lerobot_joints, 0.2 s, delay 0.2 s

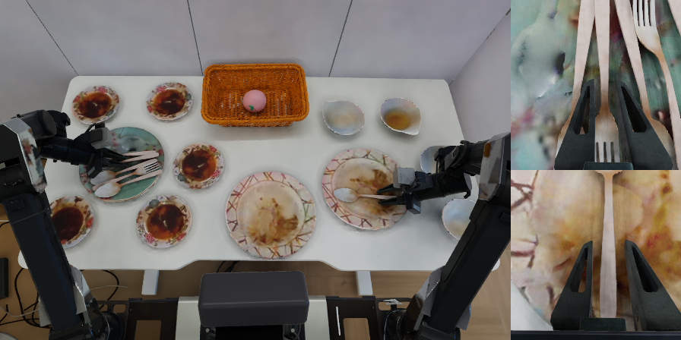R joints -21 138 -69 40 42 -114, 318 -339 20, 6 70 -71, 100 -8 1, 27. L joints 19 149 -102 50 -44 98, 424 359 24, 16 -67 -73, -97 -22 0, 18. Camera 2 -2 856, 43 -1 -90, -1 -100 0
{"right_j1.pos": -21.3, "right_j2.pos": 137.9, "right_j3.pos": -69.2, "right_j4.pos": 39.5, "right_j5.pos": 41.6, "right_j6.pos": -113.6, "right_grip.pos": 28, "left_j1.pos": 19.0, "left_j2.pos": 149.3, "left_j3.pos": -101.9, "left_j4.pos": 49.8, "left_j5.pos": -43.7, "left_j6.pos": 98.4, "left_grip.pos": 19}

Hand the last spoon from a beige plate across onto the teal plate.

{"right_j1.pos": -21.0, "right_j2.pos": 137.7, "right_j3.pos": -68.7, "right_j4.pos": 39.0, "right_j5.pos": 41.6, "right_j6.pos": -112.8, "right_grip.pos": 0, "left_j1.pos": 19.3, "left_j2.pos": 147.1, "left_j3.pos": -104.8, "left_j4.pos": 55.5, "left_j5.pos": -43.5, "left_j6.pos": 98.9, "left_grip.pos": 17}
